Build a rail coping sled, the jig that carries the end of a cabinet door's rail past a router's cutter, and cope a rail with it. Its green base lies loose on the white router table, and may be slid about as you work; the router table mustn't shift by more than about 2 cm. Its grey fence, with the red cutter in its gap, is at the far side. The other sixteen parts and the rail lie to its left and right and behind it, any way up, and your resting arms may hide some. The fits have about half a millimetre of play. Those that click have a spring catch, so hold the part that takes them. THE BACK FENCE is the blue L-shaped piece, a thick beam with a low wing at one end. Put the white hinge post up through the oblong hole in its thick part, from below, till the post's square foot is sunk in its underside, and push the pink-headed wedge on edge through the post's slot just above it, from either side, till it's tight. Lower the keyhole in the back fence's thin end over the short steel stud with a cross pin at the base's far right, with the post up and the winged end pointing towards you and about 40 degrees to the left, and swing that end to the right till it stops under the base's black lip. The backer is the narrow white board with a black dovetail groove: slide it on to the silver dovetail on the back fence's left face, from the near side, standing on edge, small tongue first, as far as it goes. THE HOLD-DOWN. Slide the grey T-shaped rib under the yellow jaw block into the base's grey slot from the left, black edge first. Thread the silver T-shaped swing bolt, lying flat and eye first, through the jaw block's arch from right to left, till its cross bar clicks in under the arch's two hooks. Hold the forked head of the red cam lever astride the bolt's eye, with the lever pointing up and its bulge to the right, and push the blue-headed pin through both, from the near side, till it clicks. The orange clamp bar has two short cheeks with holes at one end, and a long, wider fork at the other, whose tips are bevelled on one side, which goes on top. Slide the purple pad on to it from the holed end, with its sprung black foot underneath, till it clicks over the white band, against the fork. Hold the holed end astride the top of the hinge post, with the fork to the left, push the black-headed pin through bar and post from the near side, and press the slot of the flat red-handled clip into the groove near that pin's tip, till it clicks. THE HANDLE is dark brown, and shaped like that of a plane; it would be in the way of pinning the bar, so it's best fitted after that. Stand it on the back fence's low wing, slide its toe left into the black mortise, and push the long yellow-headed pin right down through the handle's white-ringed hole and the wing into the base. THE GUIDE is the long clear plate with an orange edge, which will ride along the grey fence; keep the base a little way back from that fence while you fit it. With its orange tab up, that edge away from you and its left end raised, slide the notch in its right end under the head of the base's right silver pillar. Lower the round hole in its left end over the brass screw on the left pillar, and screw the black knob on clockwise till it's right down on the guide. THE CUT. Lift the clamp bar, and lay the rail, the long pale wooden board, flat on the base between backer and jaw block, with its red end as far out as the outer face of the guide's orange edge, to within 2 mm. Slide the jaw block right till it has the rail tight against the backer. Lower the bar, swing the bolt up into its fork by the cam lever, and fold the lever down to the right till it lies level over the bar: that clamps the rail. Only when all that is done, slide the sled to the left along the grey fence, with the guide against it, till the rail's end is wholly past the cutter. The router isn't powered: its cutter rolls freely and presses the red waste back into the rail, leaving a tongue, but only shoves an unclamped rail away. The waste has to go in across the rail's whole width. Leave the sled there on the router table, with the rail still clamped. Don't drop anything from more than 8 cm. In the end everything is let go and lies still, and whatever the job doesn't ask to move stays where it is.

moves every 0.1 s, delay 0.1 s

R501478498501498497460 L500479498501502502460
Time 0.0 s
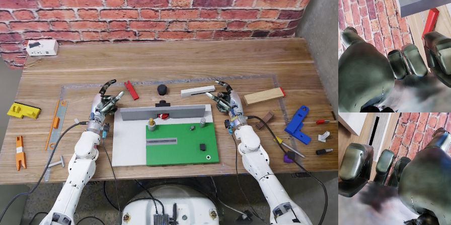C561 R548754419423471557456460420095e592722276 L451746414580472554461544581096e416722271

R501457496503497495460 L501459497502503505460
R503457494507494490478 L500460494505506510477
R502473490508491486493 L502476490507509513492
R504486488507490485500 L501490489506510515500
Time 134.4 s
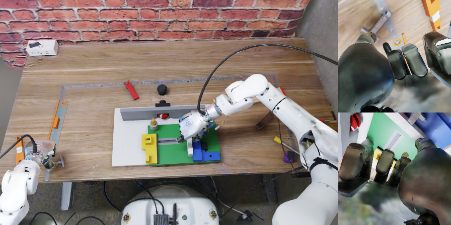C561 R521754361498597476600503503025e605678316 L386767347500600500465500594022e384686226

L494501498
L497500499
hold
hold
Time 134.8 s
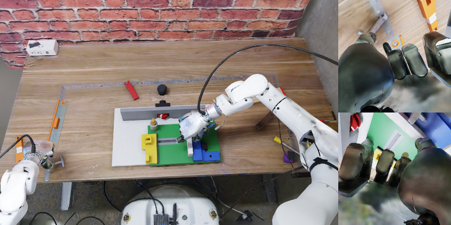C561 R521754361498597476600503503025e605678316 L384767346499600500465500594022e383685226

hold
L500503500
L500506500
L500508500499499501500
L500508500
L501508501
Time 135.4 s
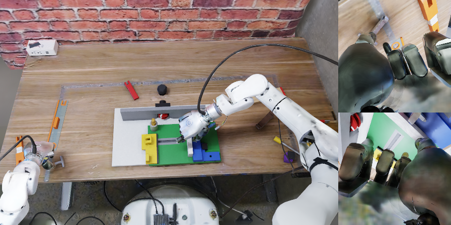C561 R521754361498597476600503503025e605678316 L384769346498600499464500593022e383686226

L500508501
L500507501
L500507501
L500508501
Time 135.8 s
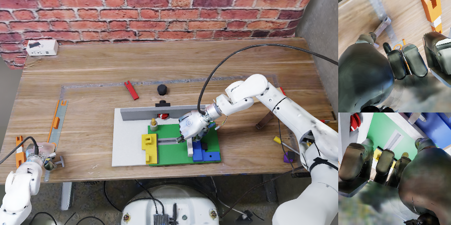C561 R521754361498597476600503503025e605678316 L385773346498600499464500593022e383686227

L499505501
L500505500
L500506501
L500508501
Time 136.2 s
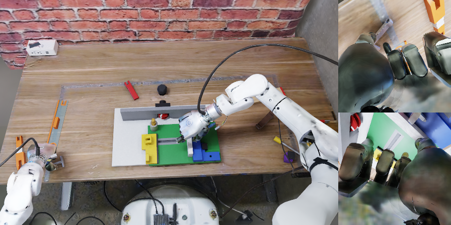C561 R521754361498597476600503503025e605678316 L385775346498600499464500593022e384687228

L499508501
L499505501
L499505500
L499506501
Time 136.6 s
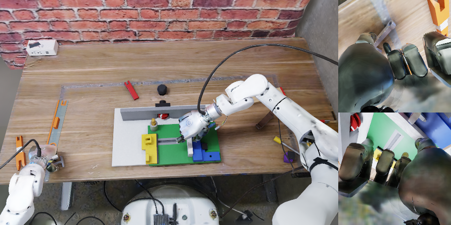C561 R521754361498597476600503503025e605678316 L384778346498600499464501593022e384688229

L500506501
L500504501
L500502501
L499502501
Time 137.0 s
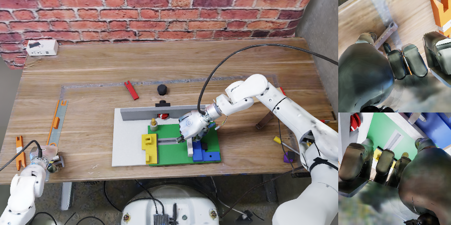C561 R521754361498597476600503503025e605678316 L384780346498600499464501593022e384689229

L499502501
L499502501
L499501500500499501493
L500500500500500500493
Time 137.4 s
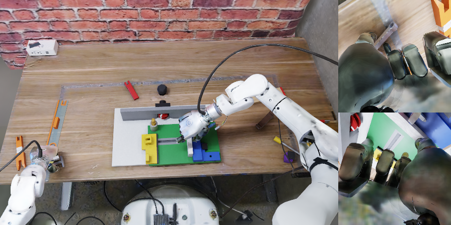C561 R521754361498597476600503503025e605678316 L384780346498600499464500593021e384689230

L500500500
hold
hold
L499500500500499501484
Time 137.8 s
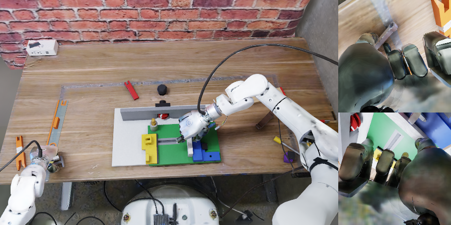C561 R521754361498597476600503503025e605678316 L384780346498600499464500593018e384689230

L499500500500499501484
L502500500
L502500500
hold
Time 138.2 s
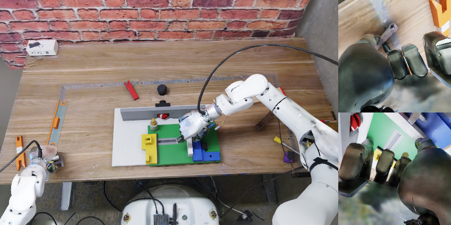C561 R521754361498597476600503503025e605678316 L384780346497600499463500593007e384689230

hold
hold
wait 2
L500493500
L500485500
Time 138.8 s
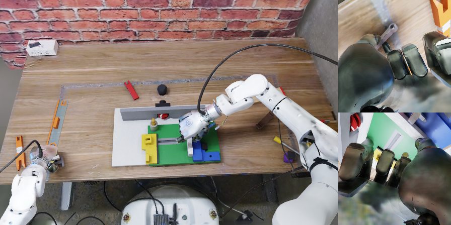C561 R521754361498597476600503503025e605678316 L384780346497600499463500593007e384689230

L499479501
L498478502
L499480501
L499480501
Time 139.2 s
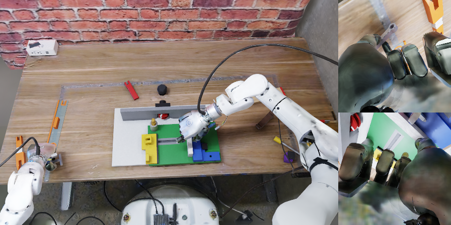C561 R521754361498597476600503503025e605678316 L384773346497600498463501593007e383687228

L513482503501501499496
L526483506501503498496
L534485506501503498496
L522489506
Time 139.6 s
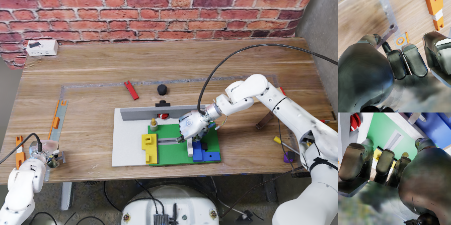C561 R521754361498597476600503503025e605678316 L391767347499600498465501594007e383685228

L523490506501502499497
L528489506501503499497
L536486508502504499497
L523491506
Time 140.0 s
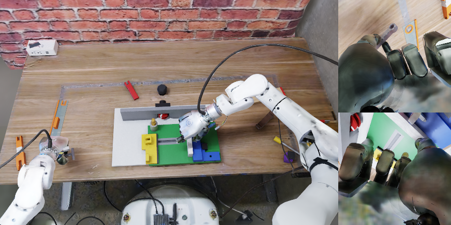C561 R521754361498597476600503503025e605678316 L401763349500600499468501595007e382686231

L524492505501502499497
L529491506501502499497
L537489508502504498497
L524492506501502499497
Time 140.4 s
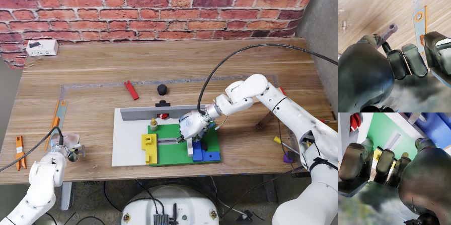C561 R521754361498597476600503503025e605678316 L412760351502600500471500596007e382686236

L524493505501502499497
L530492507501503499497e502509516
L537491508501504498497e504513519
L525493507
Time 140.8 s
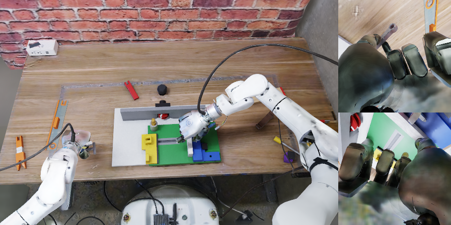C561 R521754361498597476600503503025e605678316 L423758353503600500474501597007e382688242

L525492507502502498497
L530492507
L538492507501503498497
L527494506501503498497
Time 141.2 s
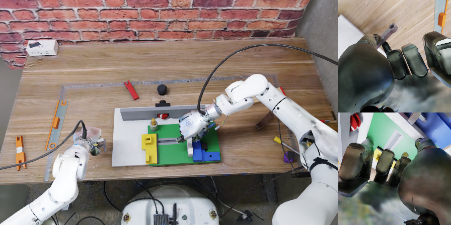C561 R521754361498597476600503503025e605678316 L434756355504600501476500597007e383692249

L526494507501502498497
L531494507501502498497
L541493507502504497497
L527494506501502498497
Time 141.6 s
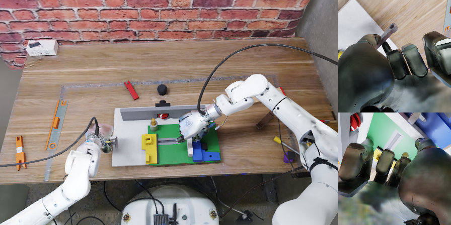C561 R521754361498597476600503503025e605678316 L445754357506600501480500598007e386698255

L527495505501502498497
L532494508501502498497
L539496507501503497497
L526497506501502498497
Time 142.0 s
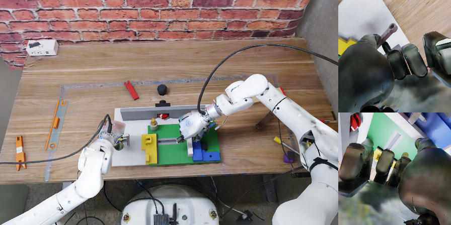C561 R521754361498597476600503503025e605678316 L457753360508600502483499599007e392705262

L526497505500502499497
L531497507501503499497
L539496507501504497497
L525498504
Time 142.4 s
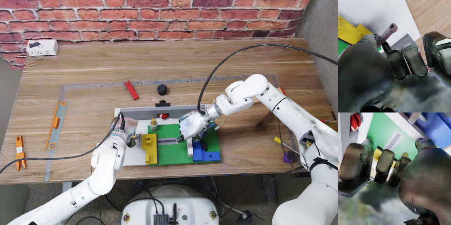C561 R521754361498597476600503503026e605678316 L468752362510599502486499599007e399711268

L525498506501502499497
L531499507501502499497e519508519
L539500506501503498497e522508522
L525499505
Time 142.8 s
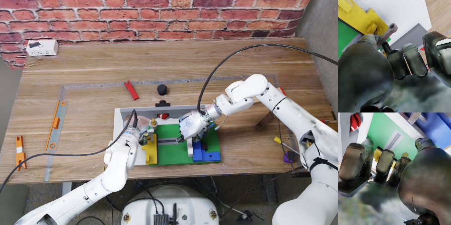C561 R521754361498597476600503503026e605678316 L480752364512599503489498599007e406715274

L524505505500502498497
L528511507500502498497
L532513506501503498497
L520508503
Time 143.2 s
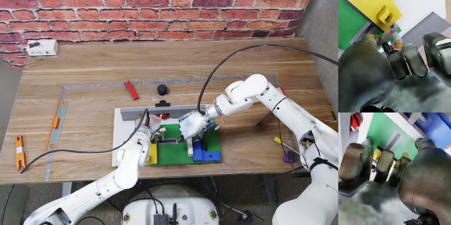C561 R521754361498597476600503503026e605678316 L490755366514599503492498600007e412718278

L508512502
L502515503
L501519500
L501516499
